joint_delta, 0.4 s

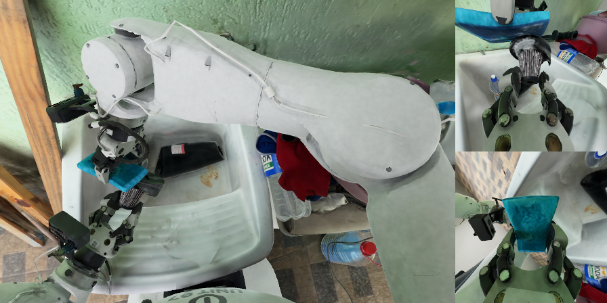R joints 12 -99 -19 -58 46 7 72, 332 160 425, -38 32 -87, 66 -56 -50, 64. L joints 33 -31 42 -113 15 29 70, 278 150 359, 82 -57 -1, -57 -81 17, 36. Camera 186 3 984, 29 -10 -95, -8 -99 8

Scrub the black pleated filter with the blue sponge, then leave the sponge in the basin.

R516510507498505499518460 L500499500499503500500464
